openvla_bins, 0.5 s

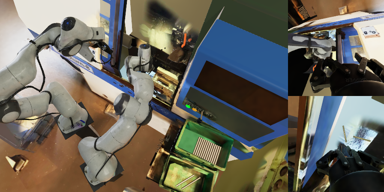R -7 -140 1551, -4 55 84, 14 -83 55, 33. L -223 -284 1160, 31 9 95, -74 -61 30, 88. Camera 1417, 0 -41 -91

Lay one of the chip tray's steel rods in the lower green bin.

121 137 174 126 128 130 97 128 128 128 128 128 128 254
